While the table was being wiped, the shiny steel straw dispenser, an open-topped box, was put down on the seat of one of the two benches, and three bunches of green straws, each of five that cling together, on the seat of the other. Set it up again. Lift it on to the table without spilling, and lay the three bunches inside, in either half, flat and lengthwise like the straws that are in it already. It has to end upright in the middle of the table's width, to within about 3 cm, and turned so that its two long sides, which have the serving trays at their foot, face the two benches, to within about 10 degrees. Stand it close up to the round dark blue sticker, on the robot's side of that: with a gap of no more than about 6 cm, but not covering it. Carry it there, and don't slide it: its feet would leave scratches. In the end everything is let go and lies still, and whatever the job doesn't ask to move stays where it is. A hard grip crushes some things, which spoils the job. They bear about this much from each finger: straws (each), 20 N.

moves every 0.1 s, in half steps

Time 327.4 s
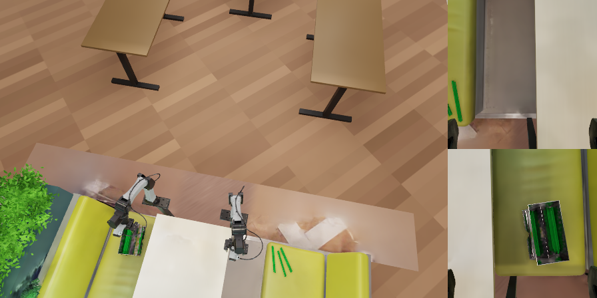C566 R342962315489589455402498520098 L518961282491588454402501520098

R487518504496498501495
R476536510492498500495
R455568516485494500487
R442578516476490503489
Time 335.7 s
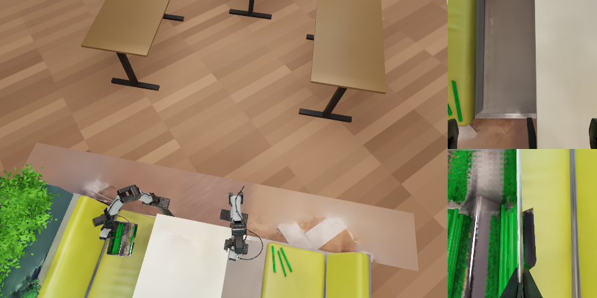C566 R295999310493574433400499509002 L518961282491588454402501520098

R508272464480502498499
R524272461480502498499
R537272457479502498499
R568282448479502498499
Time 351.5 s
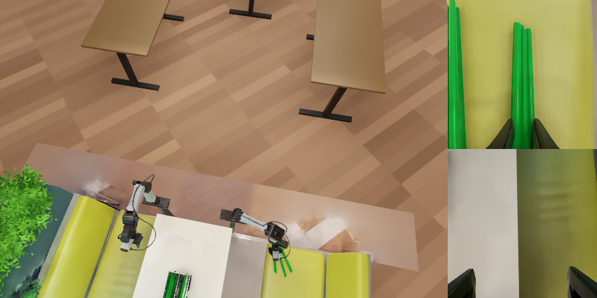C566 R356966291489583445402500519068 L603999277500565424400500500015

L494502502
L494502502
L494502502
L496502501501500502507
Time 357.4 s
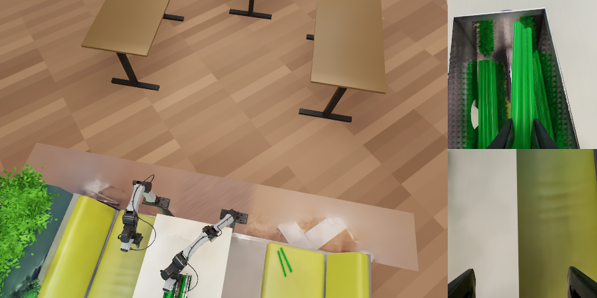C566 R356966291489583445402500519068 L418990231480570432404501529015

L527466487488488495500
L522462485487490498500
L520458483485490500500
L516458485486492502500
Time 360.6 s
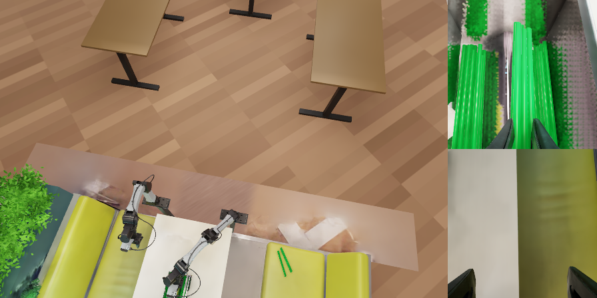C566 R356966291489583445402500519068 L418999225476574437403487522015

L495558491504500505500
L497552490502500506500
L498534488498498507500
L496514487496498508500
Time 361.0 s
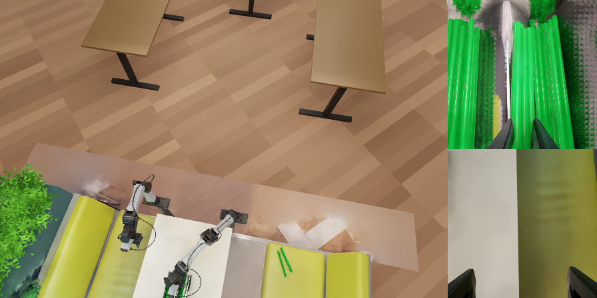C566 R356966291489583445402500519068 L417999225476576439403488522015

L496496487496498508500
L498492488496498508500
L501494491497498505514
L501494491499498504512
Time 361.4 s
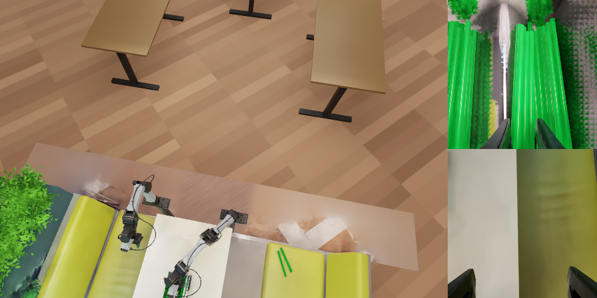C566 R356966291489583445402500519068 L417999225475574438404487523024

L504492492499498504506
L502490493
L502490493
L502490493
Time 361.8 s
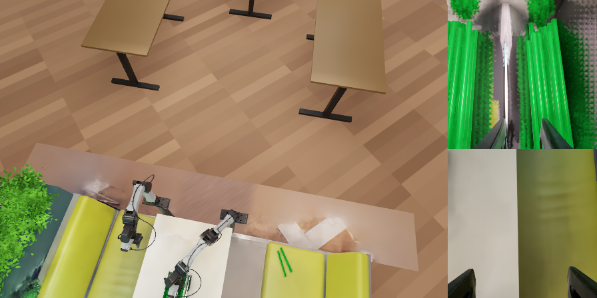C566 R356966291489583445402500519068 L417999224475574438403486522027

L501492496
L499492496
L497492499
L497492499
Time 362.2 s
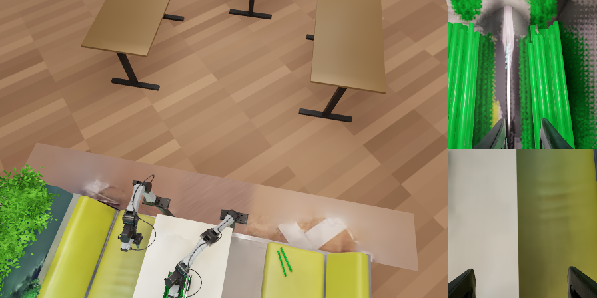C566 R356966291489583445402500519068 L417999224475574438404485521027

L498494501
L498494501
L500494500
L500494500
L500494500
L500494500
L500496500
L500496500
L500494500
L500496500
L500496500
L500496500
L500496500
L500496500
L500496500
L500496500
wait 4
L500476500
L500452500498500501500
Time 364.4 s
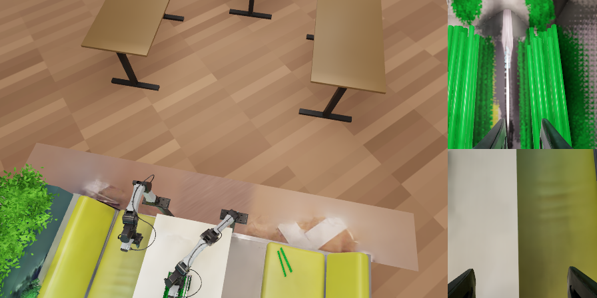C566 R355966291489583445402500519068 L417999224474573437404484522027

L500414506496500501500
L505400517496498499500
L512396545
L518394566500498494500
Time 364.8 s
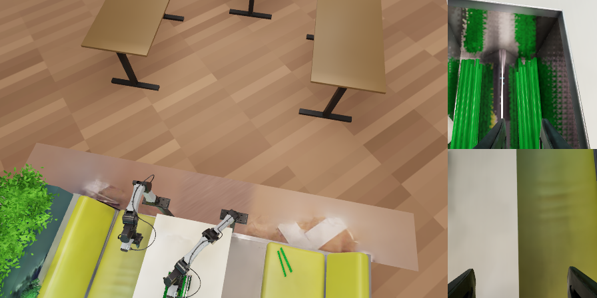C566 R355966291489583445402500519068 L417996224471569434404482522027

L531394580500496492500
L539396584497496490500
L588440575499494484500
L632486560499492477500
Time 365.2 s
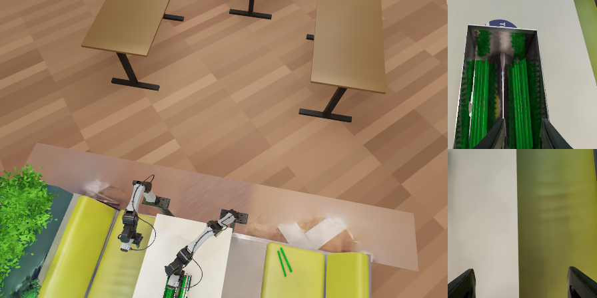C566 R355966291489583445402500519068 L424976239471568432404483524027

L663522546500490473500
L668520523492490475500
L664516514489492478500
L658520518490494480500
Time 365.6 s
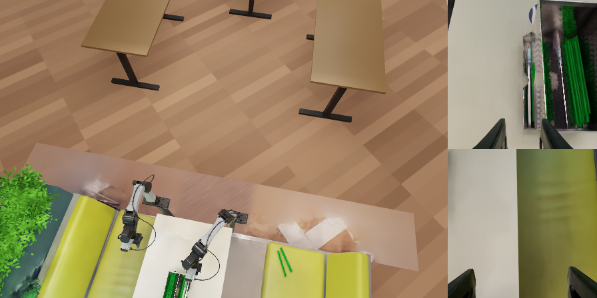C566 R355966291489583445402500519068 L453977247483571431402493518027

L656530519494496481500
L656540517497496484500
L651556516503496489500
L646568518508496491500
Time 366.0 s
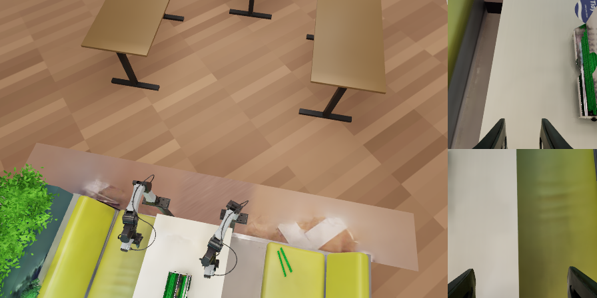C566 R355966291489583445402500519068 L482980251492570429401499510027

L639574518511498495505
L638574518513500496505
L638574520514500498505
L636576521514502498500
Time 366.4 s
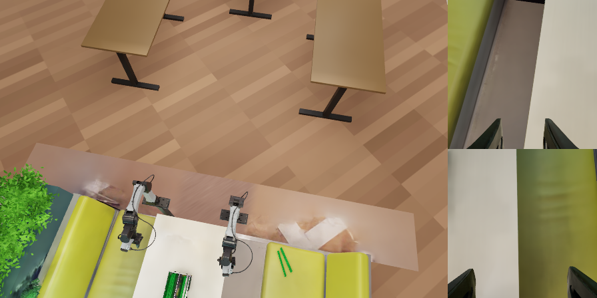C566 R355966291489583445402500519068 L509988255499574432400500501032

L634578521514504498500
L632578522515504500500
L630582522515506500500
L629584523513506500500
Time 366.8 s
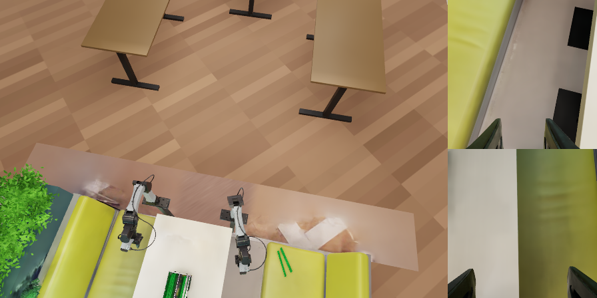C566 R355966291489583445402500519068 L536996259505577436400501493033

L627598524513508502505
L625612524516508504505
L619622526516508504500
L615624525514506504500
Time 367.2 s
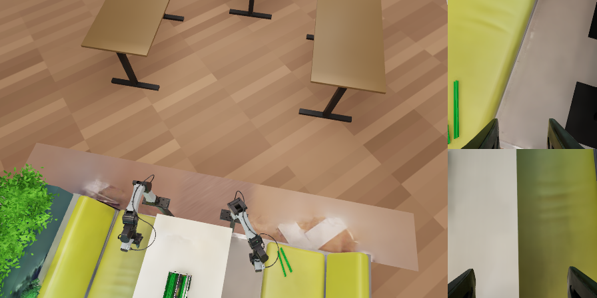C566 R355966291489583445402500519068 L560999264509581442401501487037

L611630526510506505500
L609634527509506503500
L605640528508504504500
L601640529506504505500
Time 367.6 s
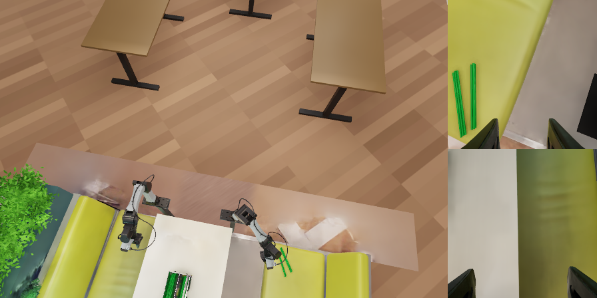C566 R355966291489583445402500519068 L581999271510584447402500483037

L603638527503504503500
L608632523501502502500
L611630520500502500500
L609632521500502500500
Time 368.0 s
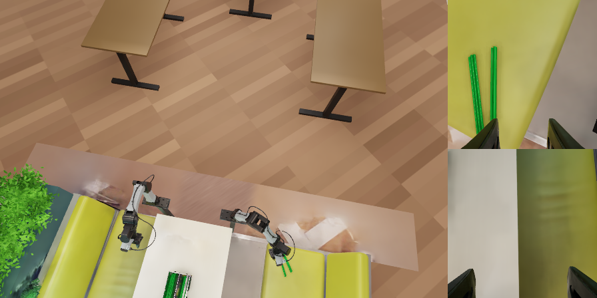C566 R355966291489583445402500519068 L600999276512586450402501478037

L594628521501502502500
L580624523501502504500
L552602519502504506500
L531586513502504508500
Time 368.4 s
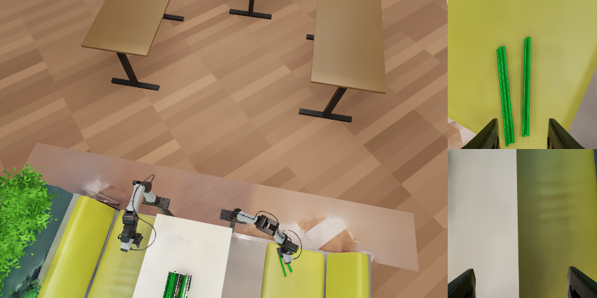C566 R355966291489583445402500519068 L617999280516586451403503475037

L502564508501506510500
L484552503501506510500
L472548504502506512500
L468548506502504512500
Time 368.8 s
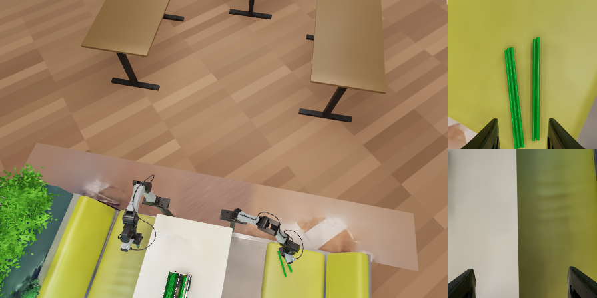C566 R355966291489583445402500519068 L620999280517585451403505475037

L468548506502504514500
L468548506502504514500
L471544507502504514500
L476530505501504510500
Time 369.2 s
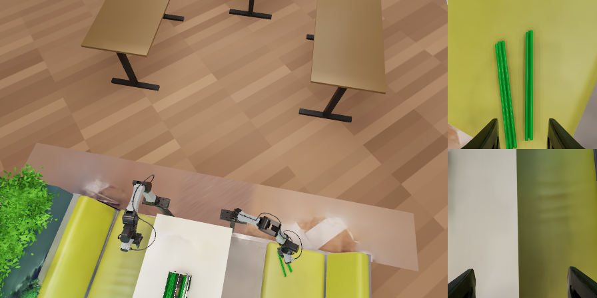C566 R355966291489583445402500519068 L617999281513586451403501477037

L486512502
L494500502
L497500503
L497500503
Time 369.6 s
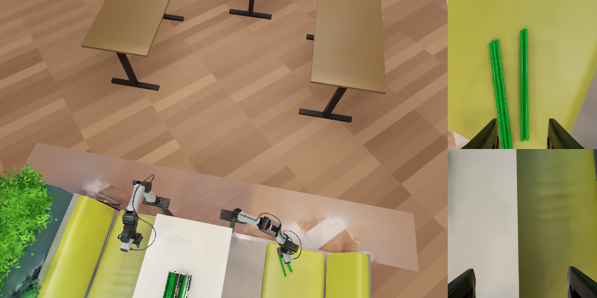C566 R355966291489583445402500519068 L616999280511586451402499478037

hold
hold
hold
hold
L503518495495498497500
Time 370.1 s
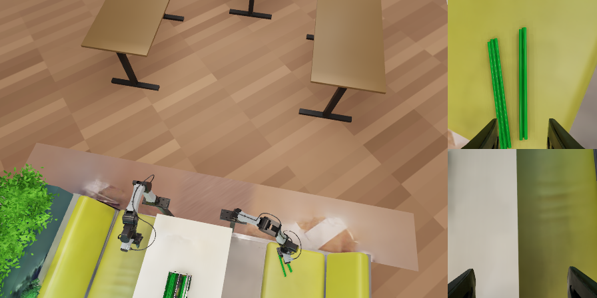C566 R355966291489583445402500519068 L616999280510586451402499478037

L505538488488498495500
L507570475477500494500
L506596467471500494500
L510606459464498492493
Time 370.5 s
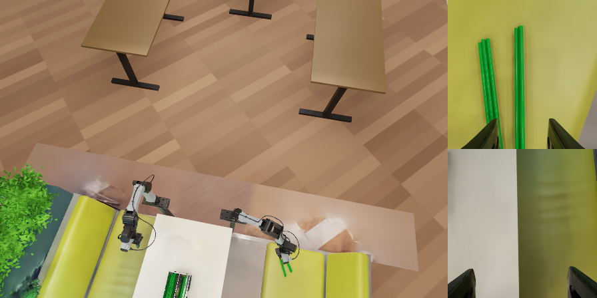C566 R355966291489583445402500519068 L614999279509583444402497479036

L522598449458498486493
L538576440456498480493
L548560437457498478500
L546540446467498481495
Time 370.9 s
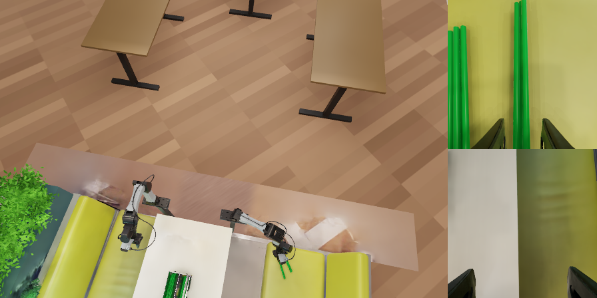C566 R355966291489583445402500519068 L614999274512573433402496478027

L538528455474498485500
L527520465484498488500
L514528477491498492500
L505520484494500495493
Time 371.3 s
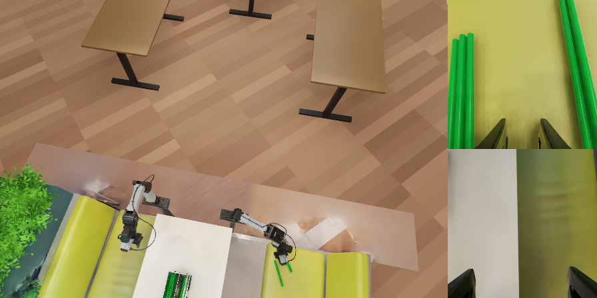C566 R355966291489583445402500519068 L618999271516567428403499478024

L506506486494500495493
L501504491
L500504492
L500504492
